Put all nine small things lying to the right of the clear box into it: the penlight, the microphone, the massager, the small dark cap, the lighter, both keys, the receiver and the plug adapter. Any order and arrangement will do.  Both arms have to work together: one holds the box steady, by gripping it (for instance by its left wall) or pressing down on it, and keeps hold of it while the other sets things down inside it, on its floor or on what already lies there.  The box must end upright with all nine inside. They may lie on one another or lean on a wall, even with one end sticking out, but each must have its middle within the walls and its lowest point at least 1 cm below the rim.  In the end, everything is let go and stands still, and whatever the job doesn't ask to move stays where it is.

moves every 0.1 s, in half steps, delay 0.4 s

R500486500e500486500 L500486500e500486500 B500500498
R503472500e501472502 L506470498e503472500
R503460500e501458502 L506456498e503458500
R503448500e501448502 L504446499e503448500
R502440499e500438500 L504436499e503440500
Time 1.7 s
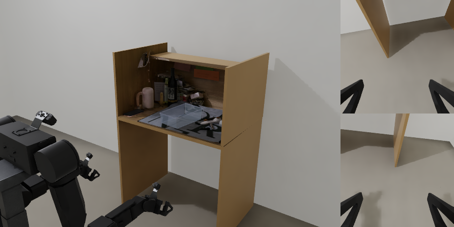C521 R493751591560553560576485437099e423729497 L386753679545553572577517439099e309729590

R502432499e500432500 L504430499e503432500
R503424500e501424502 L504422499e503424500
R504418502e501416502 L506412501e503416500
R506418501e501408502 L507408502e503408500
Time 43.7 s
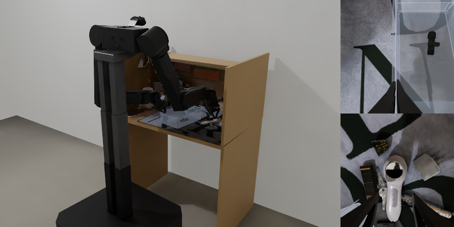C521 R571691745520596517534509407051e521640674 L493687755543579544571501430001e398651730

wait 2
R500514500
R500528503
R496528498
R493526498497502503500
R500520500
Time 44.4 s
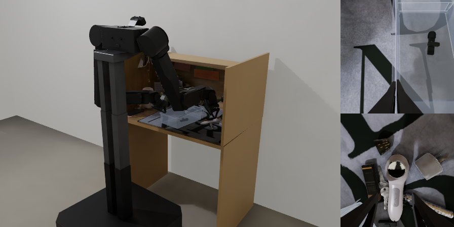C521 R571691746521596519535511407051e520640674 L493687755543579544571501430001e398651730

R498520501
R500516503
R503508503500502500500
R503508503
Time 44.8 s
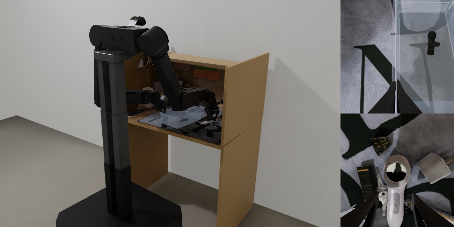C521 R571696746520596518534510406051e519641675 L493687755543579544571501430001e398651730

R504508505
R503508503
R503504503
R503500503
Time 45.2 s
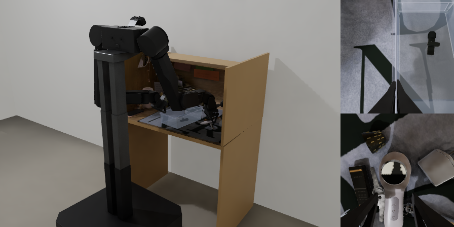C521 R570699746520596517533510406051e519641676 L493687755543579544571501430001e398651730

R501498504500500500460
R501498504500500500460
R501498504500500500463
R503498503500500500471
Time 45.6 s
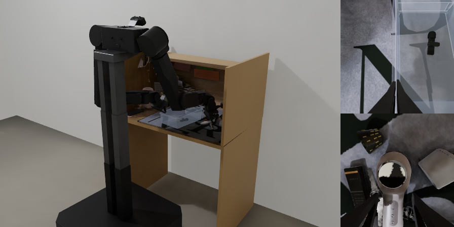C521 R570701746520596517533510406051e519641676 L493687755543579544571501430001e398651730

R501498502500500500471
R501498502500500500471
hold
hold
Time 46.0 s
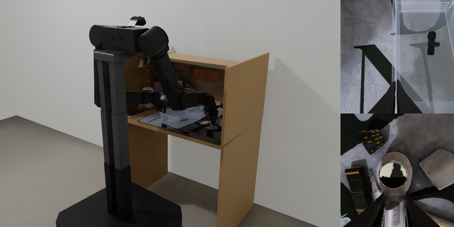C521 R571701746520596517533510406030e519641677 L493687755543579544571501430001e398651730

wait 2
R500476500
R500454500
R506416500505494496490
R510390497506488492490
R503378495511480488490
R483382496515474487490
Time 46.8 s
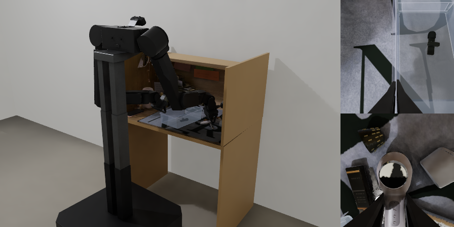C521 R569698747517597517532511406030e520640676 L493687755543579544571501430001e398651730

R434426512517472489490
R396464523515472490490
R370494527512472495490
R361500535513472497490e452520483
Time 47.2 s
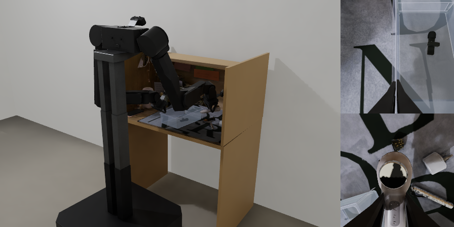C521 R567677749515595527543518412030e520641672 L493687755543579544571501430001e398651730

R372506538513472497490e458516488
R381516536511472498490
R398558535498482510490
R412592533486488520490
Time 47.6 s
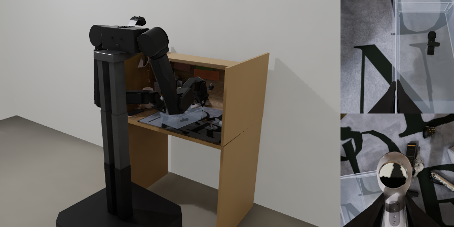C521 R545673756513591539559524423030e513644667 L493687755543579544571501430001e398651730

R446604526480492517490
R469590522482494513490
R485562513488496508490
R491544508493498504490
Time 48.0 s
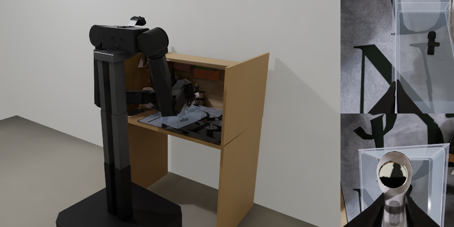C521 R525682764503591542568529433030e507646670 L493687755543579544571501430001e398651730

R494532500
R497522500
R498508501500498500514
R498500501500498500510
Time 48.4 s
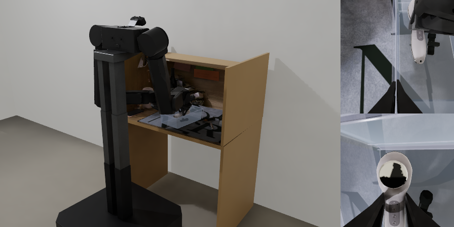C521 R521696767496594535568528432030e505646676 L493687755543579544571501430001e398651730

R500496503500500500509
hold
hold
hold
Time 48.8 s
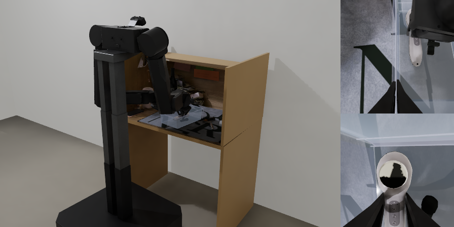C521 R521699767495594534568527432034e504646677 L493687755543579544571501430001e398651730

hold
R500478497
R500458497
R519426489511502488500
R540408473517504480500
R560414444519502476496
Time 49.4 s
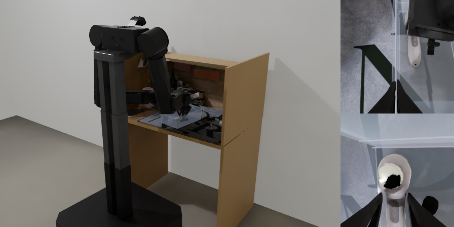C521 R521699767494594532568528432038e505646677 L493687755543579544571501430001e398651730

R571430423516500473500
R580456418504484473500
R581476423496466474500
R587494423490462477500
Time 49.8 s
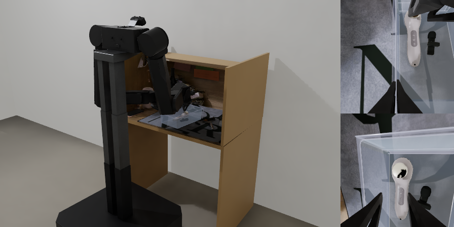C521 R523684767500591541569530434037e506646673 L493687755543579544571501430001e398651730

R594502419489462475500
R592500426490462477500
R597506422489464475500
R594510419488462476500
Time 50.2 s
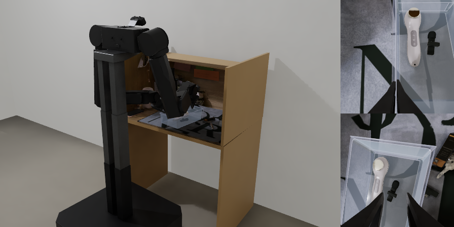C521 R536678753506589545583520448034e516642657 L493687755543579544571501430001e398651730

R594514417485462476500
R585526427482468479500
R573540435479474481500
R546564455468488488500
